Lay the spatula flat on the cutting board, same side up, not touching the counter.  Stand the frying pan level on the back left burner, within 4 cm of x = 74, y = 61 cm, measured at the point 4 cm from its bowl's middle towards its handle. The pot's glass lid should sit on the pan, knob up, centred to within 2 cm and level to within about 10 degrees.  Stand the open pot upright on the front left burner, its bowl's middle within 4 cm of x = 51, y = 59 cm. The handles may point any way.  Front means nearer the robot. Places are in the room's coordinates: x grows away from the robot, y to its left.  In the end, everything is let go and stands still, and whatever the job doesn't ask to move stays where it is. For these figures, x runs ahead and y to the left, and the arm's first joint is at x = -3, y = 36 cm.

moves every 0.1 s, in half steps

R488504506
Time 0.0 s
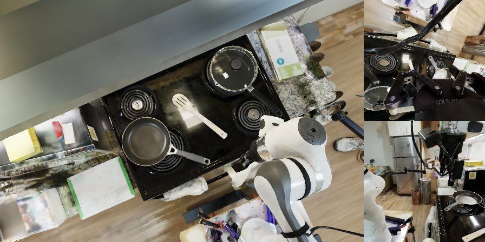C582 R546730250477596482425471441088e596663147

R474510511500502500500
R449524524499506503460
R425538534498510505460
R401558547497516508460
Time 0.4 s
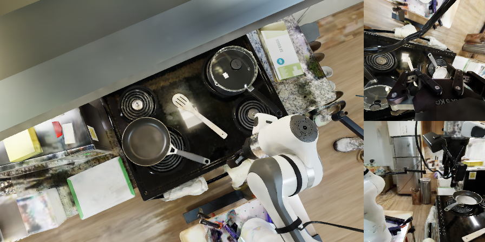C582 R542732253475595483425470441077e595663149

R386574555496520509461
R379586558492526511471
R379592558492528511480
R380596560490530512489
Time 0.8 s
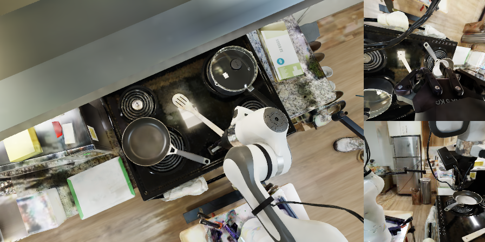C582 R523746262468593484421464451038e587661161

R382596559490530512500
R382596559489530513500
R382596559489530513500
R384596558490530512500
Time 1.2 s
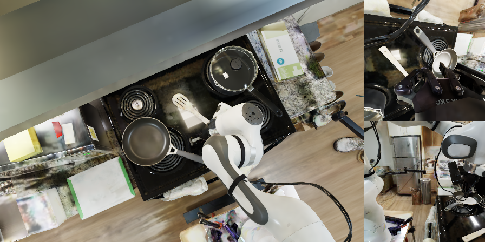C582 R506761269459590485417457464037e578661174

R384598558490528512500
R394592548491522509500
R404586541493518508500
R426566532495514507500
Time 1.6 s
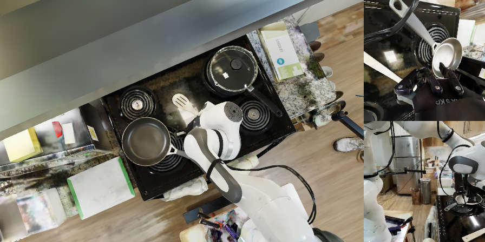C582 R492776274454588486416452474037e568664186

R442550523497510506500
R462526518498506505500
R476506515
R484496513
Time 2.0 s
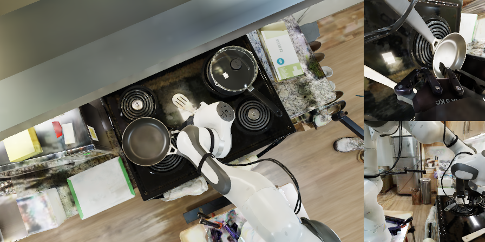C582 R488782275453587486416451478037e564667190

R488490511
R489492510
R490494507
R492496506
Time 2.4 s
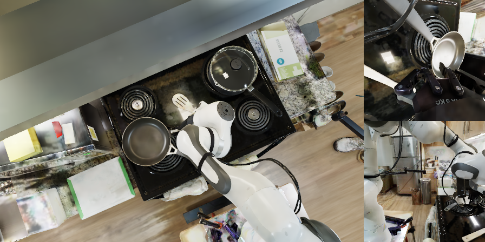C582 R487781276452587486416450478037e564667190

R496498505
R497500504
hold
hold
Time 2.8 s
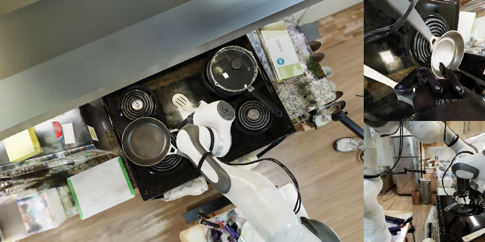C582 R486781276451586487417449478037e564667191

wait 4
R493510499
R486522498502500504500
R471544497503500505500
R462562493504498507500
R461568491
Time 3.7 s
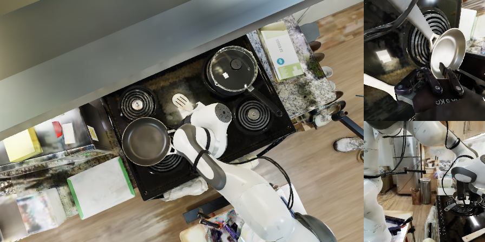C582 R482786276448585488418447477037e561669193

R466566491
R474550493
R478536498
R487518500
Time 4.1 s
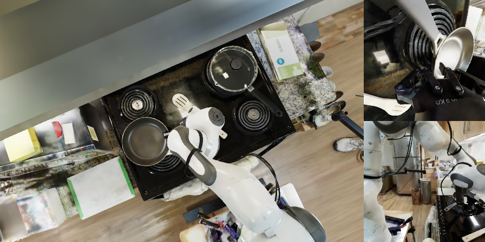C582 R478795274448585488419447476037e557671197

R492506502
R496498502501500502464
R498498501500500500464
R498500501500500500466
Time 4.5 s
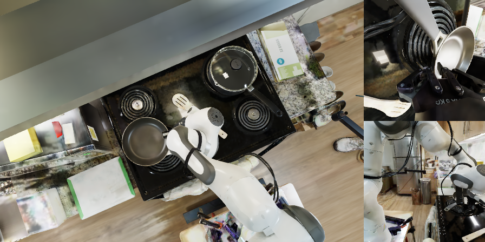C582 R478795275448585488419447476021e556672197

R500500500500500500476
R500500500500500500485
R500500500500500500495
R500498500500500500495
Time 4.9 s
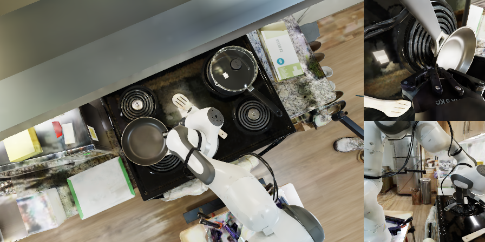C582 R478795275448585488419447476006e556672197

R500498500500500500495
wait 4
R501486497
R501476497
R503462496
R503450496
R503438496
R502432495
